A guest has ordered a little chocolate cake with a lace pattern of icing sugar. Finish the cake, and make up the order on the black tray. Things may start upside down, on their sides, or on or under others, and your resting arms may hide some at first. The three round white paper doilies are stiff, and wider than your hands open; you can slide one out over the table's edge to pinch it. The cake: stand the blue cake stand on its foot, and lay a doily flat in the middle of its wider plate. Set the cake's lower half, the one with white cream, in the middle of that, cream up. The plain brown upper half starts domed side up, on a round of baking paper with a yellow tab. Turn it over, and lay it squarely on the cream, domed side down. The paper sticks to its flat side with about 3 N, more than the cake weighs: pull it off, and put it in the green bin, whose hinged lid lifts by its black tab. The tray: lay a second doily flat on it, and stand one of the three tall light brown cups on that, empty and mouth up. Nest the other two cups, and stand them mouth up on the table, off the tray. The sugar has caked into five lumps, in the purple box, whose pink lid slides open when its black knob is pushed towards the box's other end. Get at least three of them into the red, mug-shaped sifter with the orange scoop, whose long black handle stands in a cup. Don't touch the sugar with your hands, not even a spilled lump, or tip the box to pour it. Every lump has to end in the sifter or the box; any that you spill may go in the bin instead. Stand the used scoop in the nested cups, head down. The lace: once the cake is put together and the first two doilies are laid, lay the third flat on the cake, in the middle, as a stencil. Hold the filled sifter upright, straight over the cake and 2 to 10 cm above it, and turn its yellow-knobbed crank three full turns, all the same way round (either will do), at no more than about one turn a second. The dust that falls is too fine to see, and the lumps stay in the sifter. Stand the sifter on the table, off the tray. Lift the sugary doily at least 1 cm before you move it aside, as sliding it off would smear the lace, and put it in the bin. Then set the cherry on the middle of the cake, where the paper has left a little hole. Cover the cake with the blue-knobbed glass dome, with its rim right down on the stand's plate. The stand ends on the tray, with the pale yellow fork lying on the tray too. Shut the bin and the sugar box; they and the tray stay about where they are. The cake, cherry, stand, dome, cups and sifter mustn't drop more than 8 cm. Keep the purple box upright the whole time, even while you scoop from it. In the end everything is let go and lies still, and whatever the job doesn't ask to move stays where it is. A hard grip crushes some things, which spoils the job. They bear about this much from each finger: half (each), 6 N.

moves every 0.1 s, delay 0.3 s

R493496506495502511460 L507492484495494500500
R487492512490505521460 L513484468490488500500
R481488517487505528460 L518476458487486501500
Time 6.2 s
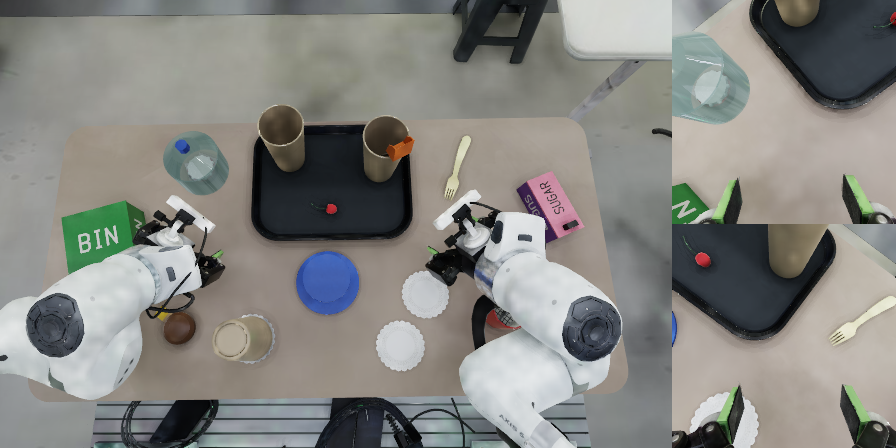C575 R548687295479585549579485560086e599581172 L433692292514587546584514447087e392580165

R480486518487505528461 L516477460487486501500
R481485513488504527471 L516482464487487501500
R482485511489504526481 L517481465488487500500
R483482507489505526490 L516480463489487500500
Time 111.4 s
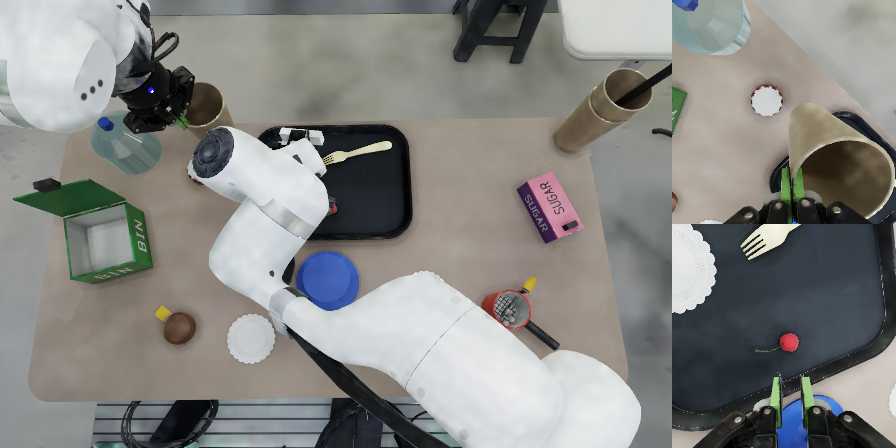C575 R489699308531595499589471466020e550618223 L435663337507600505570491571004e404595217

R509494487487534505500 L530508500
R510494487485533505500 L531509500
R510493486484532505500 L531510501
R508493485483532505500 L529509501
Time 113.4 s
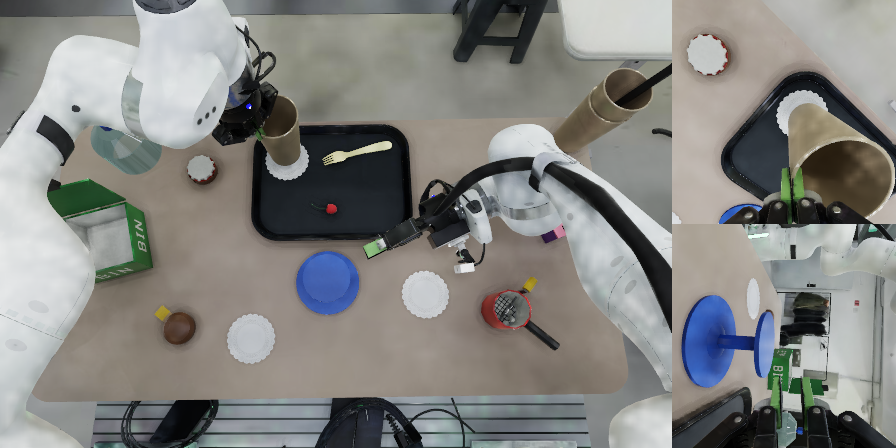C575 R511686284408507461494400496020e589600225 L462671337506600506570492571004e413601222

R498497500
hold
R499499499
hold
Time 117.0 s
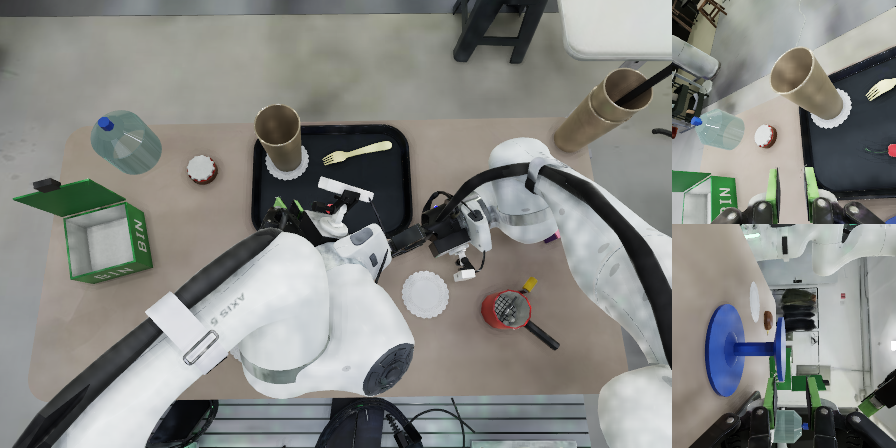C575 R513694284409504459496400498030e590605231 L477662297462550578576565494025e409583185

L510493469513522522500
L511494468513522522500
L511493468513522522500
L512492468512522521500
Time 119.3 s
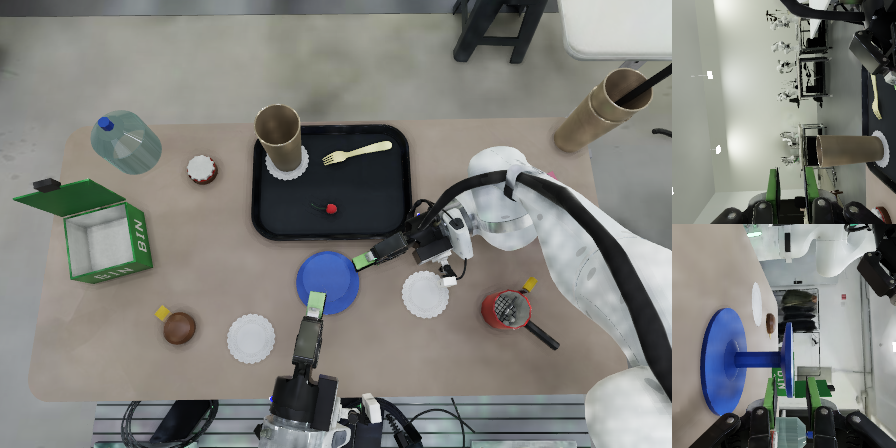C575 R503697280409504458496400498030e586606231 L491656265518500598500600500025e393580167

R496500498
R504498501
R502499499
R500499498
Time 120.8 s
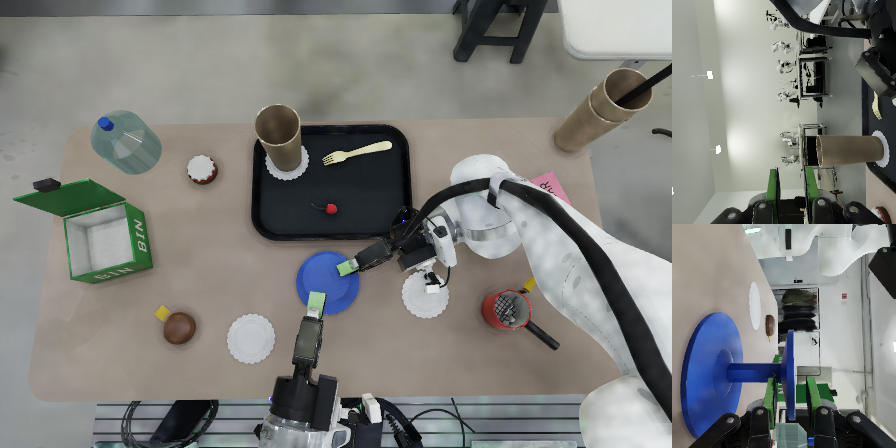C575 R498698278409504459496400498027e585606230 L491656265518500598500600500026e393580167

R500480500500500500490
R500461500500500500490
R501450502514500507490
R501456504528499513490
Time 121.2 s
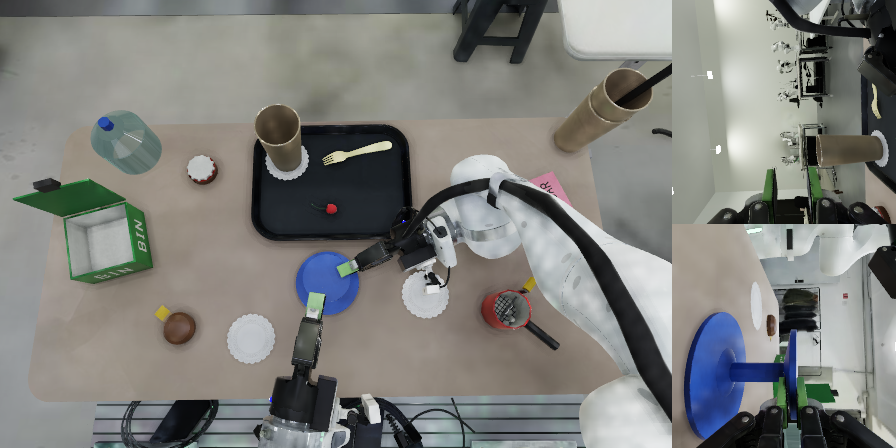C575 R498697278409504458496400498011e585604228 L490656264518500598500600500030e393580167

R501475506533499516490
R501483507534499517490
R501487507536499518490
R502489507537499518490
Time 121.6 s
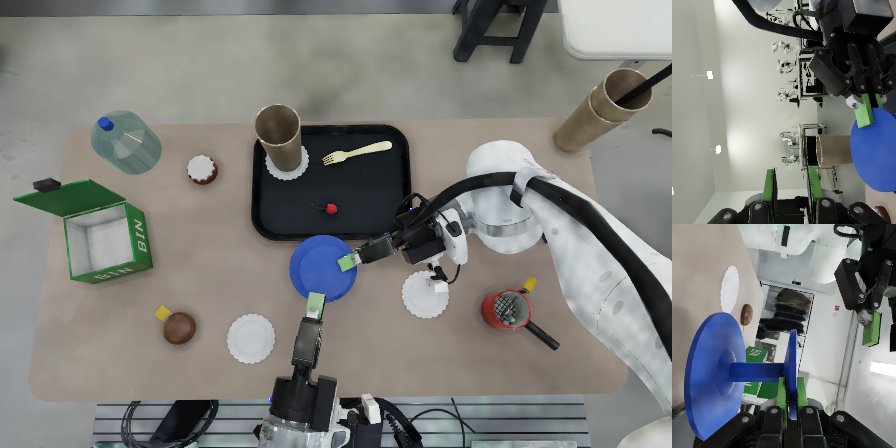C575 R498679280409505459514410458011e587598222 L490656264518500598500600500030e393580166

R501494508536499517490
R501497507535499517490
R501500507535498516490
R501501507534499516490
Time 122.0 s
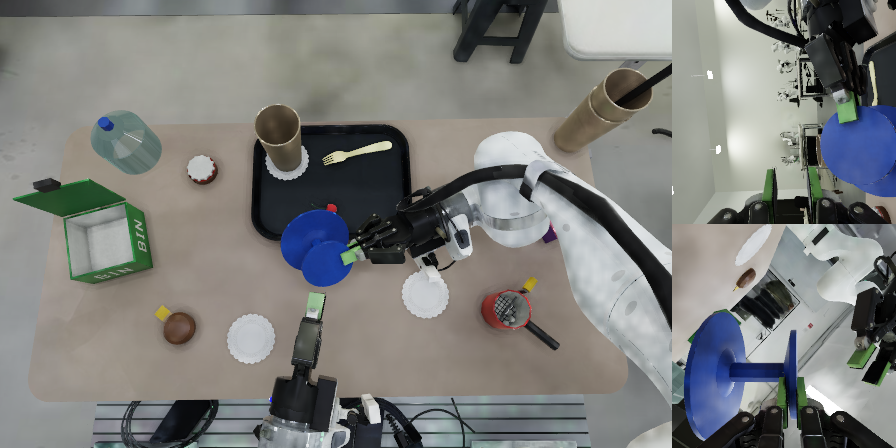C575 R499676282408504460532445423011e588598222 L490656264518500598500600500030e393580166

R501499507534499516490
R501498507535499517490
R501499508536499517490
R501499508537499517490
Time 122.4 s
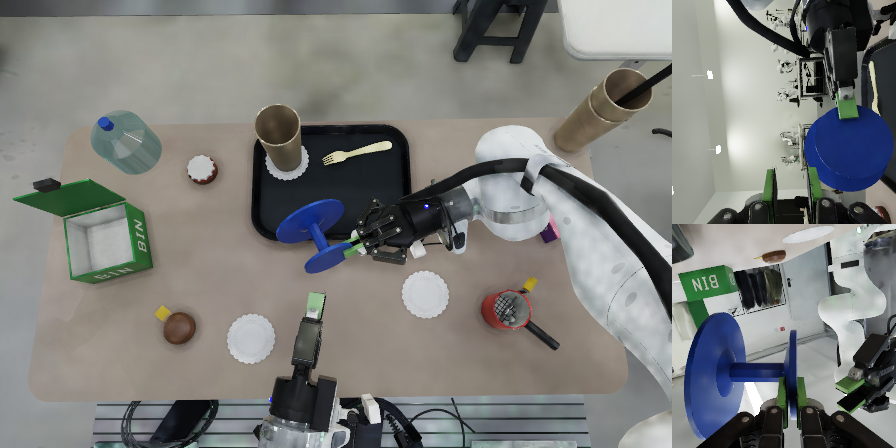C575 R499676285408503460540507409011e589599224 L490656264518500598500600500030e393580166

R501499507537499517490
R501499507535499517490
R502500508536499517490
R502500508537499518490
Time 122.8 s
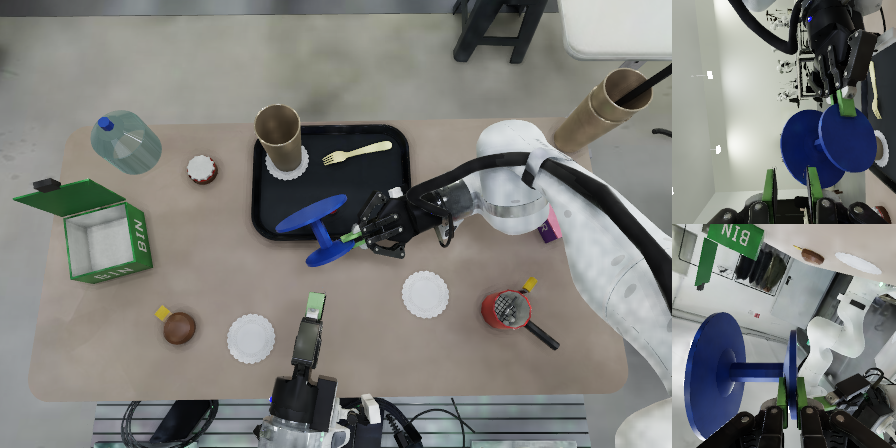C575 R500676288408501460532563429011e590601226 L490656264518500598500600500030e393580166

R501500506530499514490
R500499504522499511490
R500499504519499509490
R500499505518500509490
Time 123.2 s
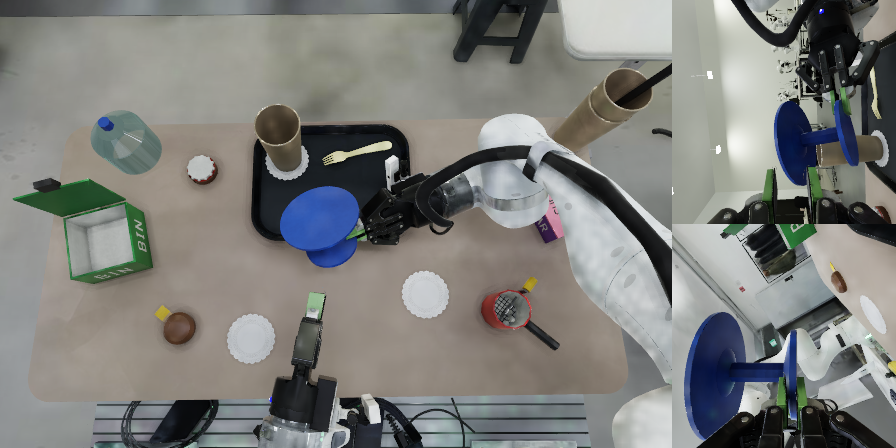C575 R500676291408500460515592465011e590603228 L490656264518500598500600500030e393580166

R501499504517500508490
R501499503516500508490
R500499502509500505490
R500499502
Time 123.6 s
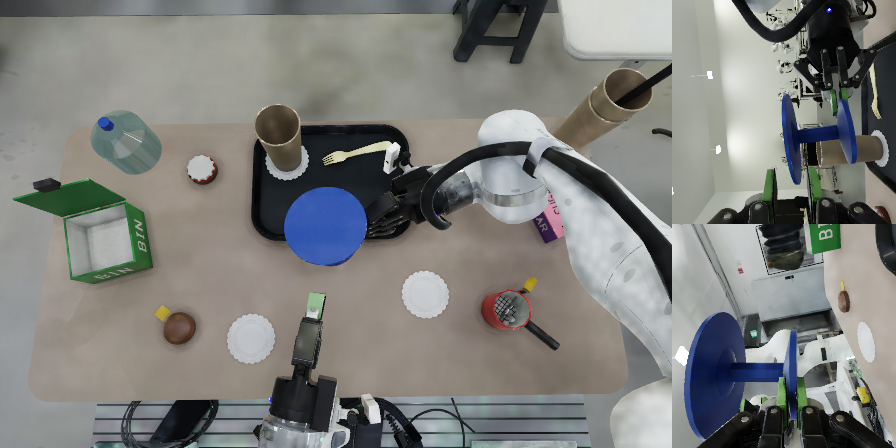C575 R501676292409500460503600492011e591604229 L490656264518500598500600500030e393580166

hold
R499498501
hold
hold
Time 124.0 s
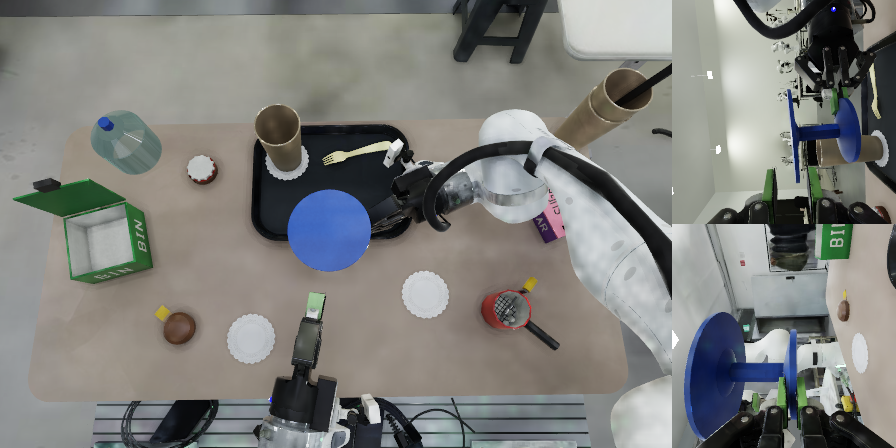C575 R501676292409499460499600500011e591604229 L490656264518500598500600500030e393580166

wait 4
L501502511500500498500
L502504522500501497500
L505504529
L507503527500500499500
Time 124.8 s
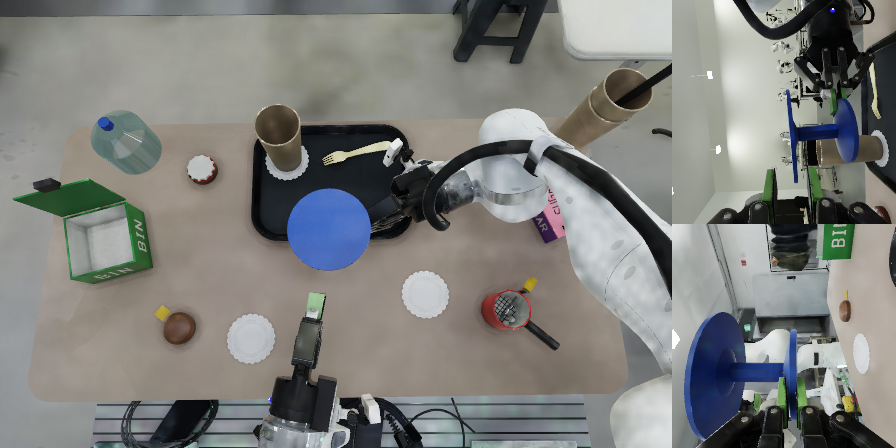C575 R501676293409499459499600499011e591604230 L490656265518500598501600500030e394580168

L508499522
L507500521
L503501514
L502501505
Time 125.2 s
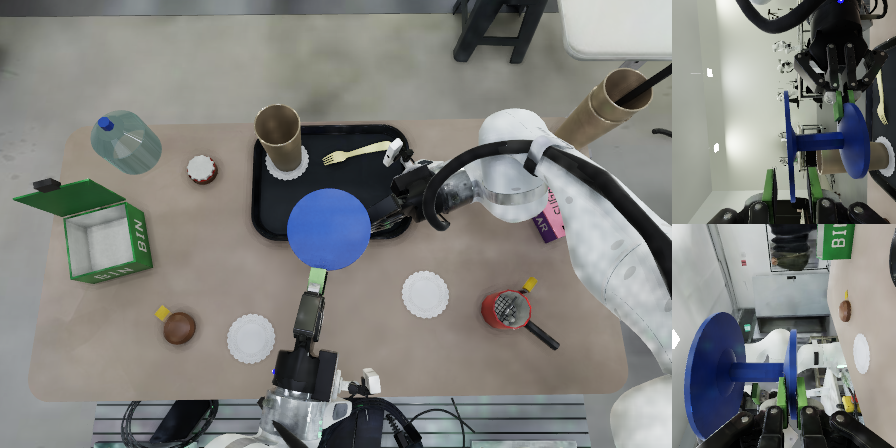C575 R501676293409499459499600499011e591604230 L492657276518499598503600500030e398580172

L502501499
hold
hold
hold
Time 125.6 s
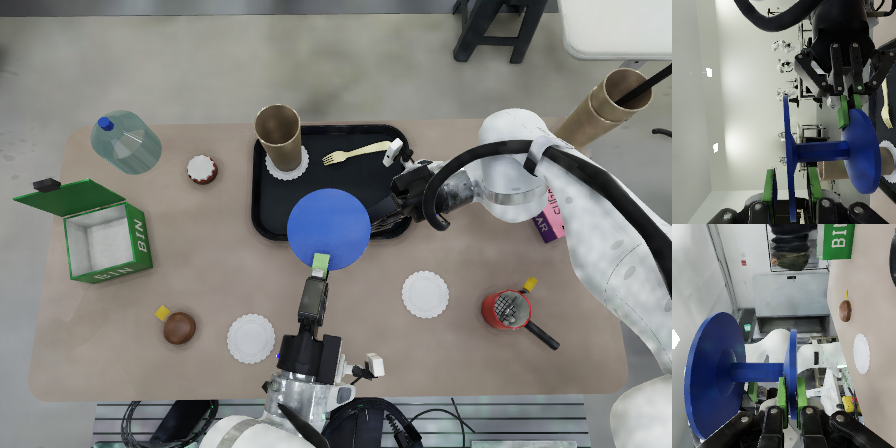C575 R500676293409499459499600499011e591604230 L492657279518500598503600500030e400580173

L500500500501501499470
L500500500501500499470
L500500500500500500474
L501500500500500500484
L501500500500500500493
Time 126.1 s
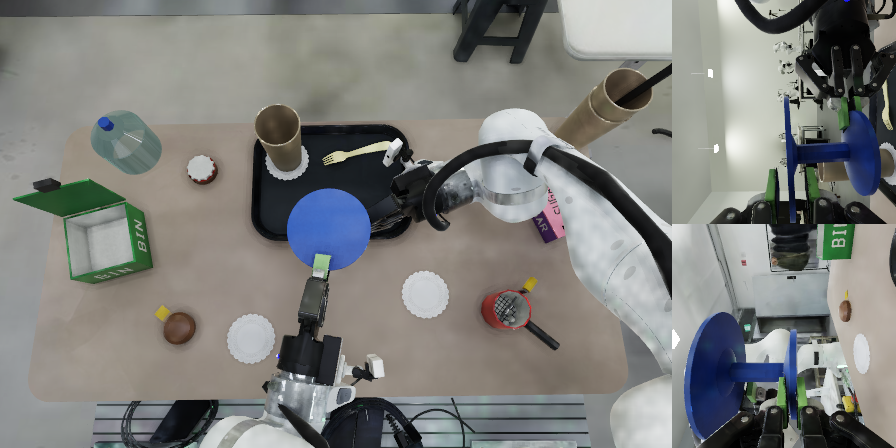C575 R500676293409499459499600499011e591604230 L492657279518498598504600501012e400580174

L500500500500500500494
L500500500500500500494
hold
R500500500500500500518
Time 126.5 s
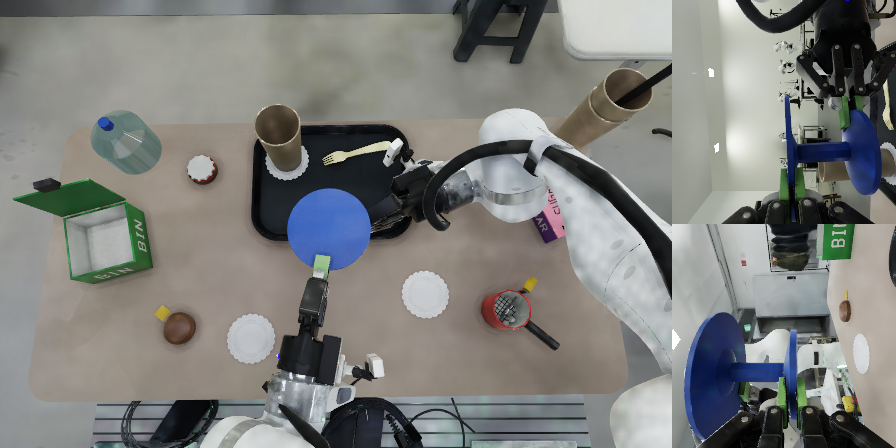C575 R501676293409499460499600499011e591604230 L492657279518498598504600501006e400580174

R500500500500500500518
R500500500500500500517
R500502500500500499509
R518503508 L500497500
R536502515 L500498500
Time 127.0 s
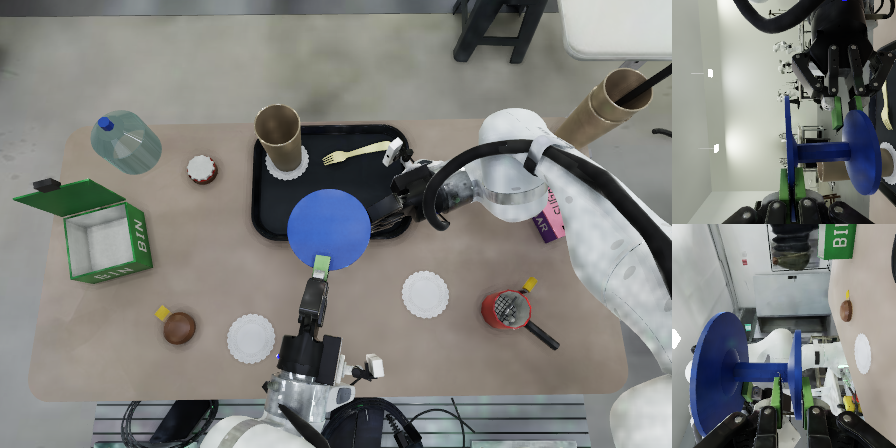C575 R500675293409498459498600499028e591604230 L492658279518499598503600500006e400580174

R546502519
R541505515
R527512509
R523513507
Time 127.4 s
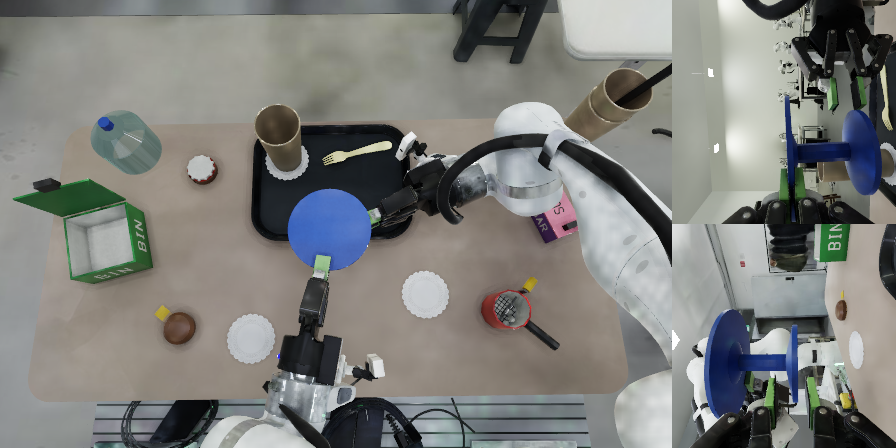C575 R514676299408499460499600499029e595606232 L493657279518499598504600501006e400580174

R524514506
R526514506
R525514506
R524514506
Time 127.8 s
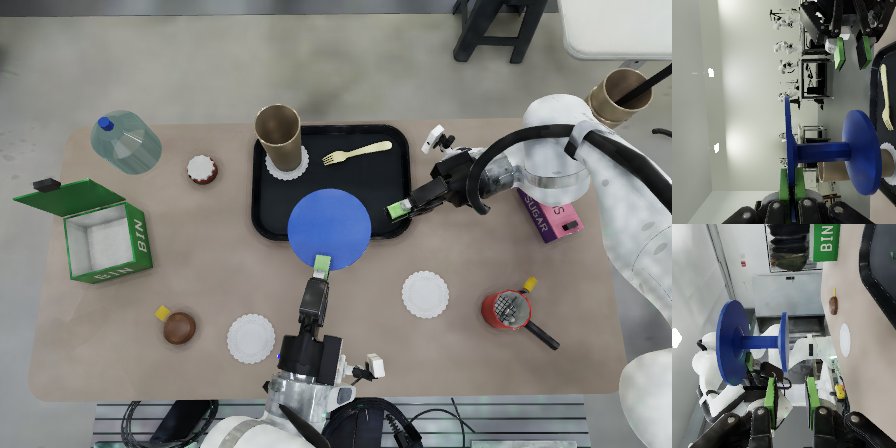C575 R523680301408499460499600499029e598610235 L493657279518499598504600501006e400580174

R514508504
R505503501
hold
hold
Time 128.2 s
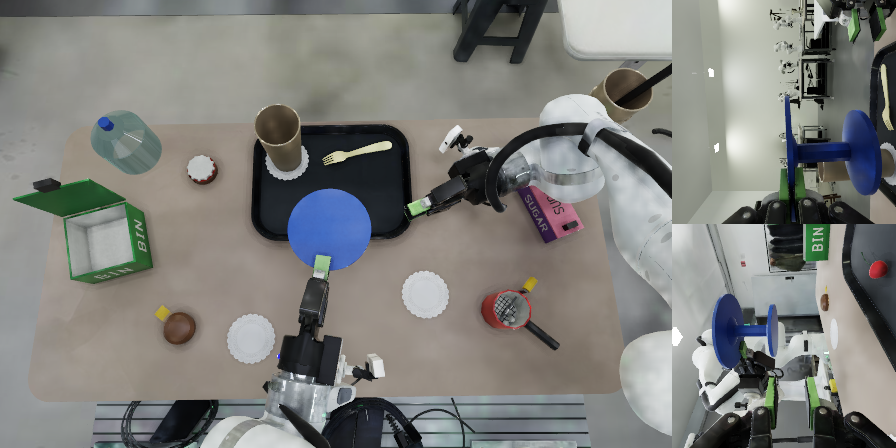C575 R531685304408499460499600499029e601613238 L493657279518499598504600501006e400580174

R501501500
R501501500
L509511510
L518521520
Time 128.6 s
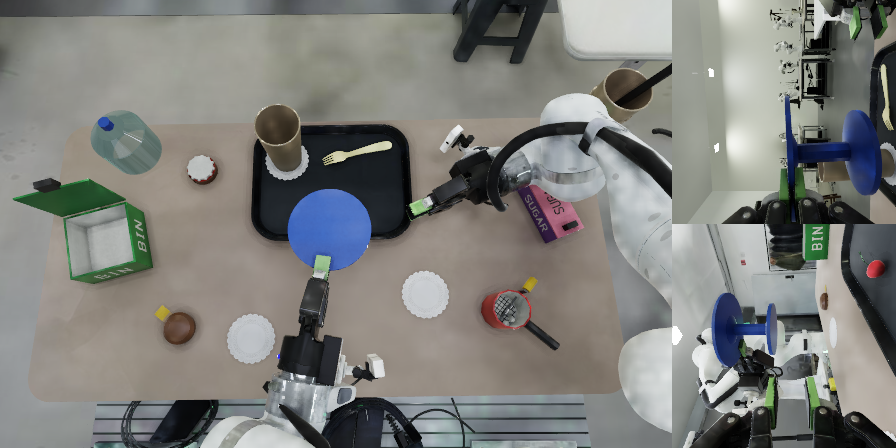C575 R531685304409499459499600499029e602614238 L493657279518499598504600501006e401580175

L525530529500500501494
L525529529
L524524526
L524523525500501500494
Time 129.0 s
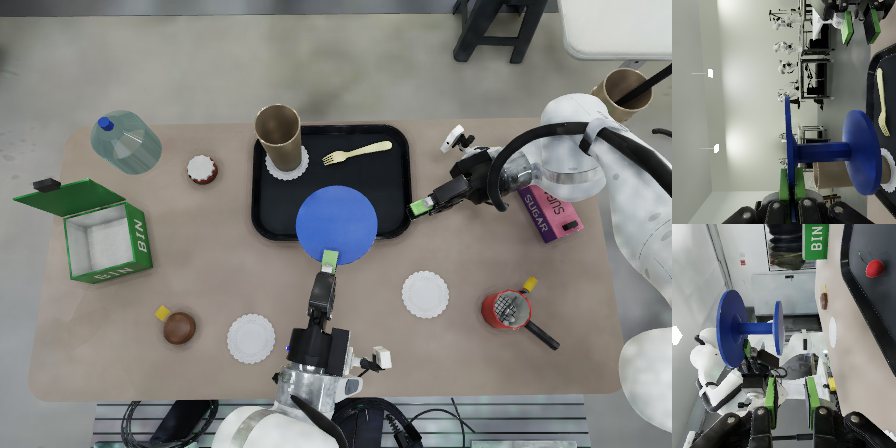C575 R531685304409499459499600499029e602614238 L499666286518499598502600501006e410583182

L523526527
L522526527499500501494
L523526525
L524526525
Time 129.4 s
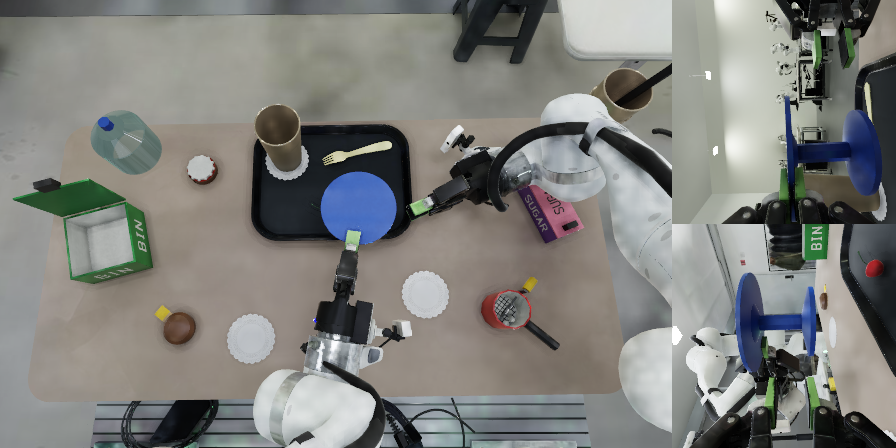C575 R531685304409499459499600499029e602614238 L507675295518499598502600501006e422589193

L521527523
L517527521
L509523511
R500498499 L504520504
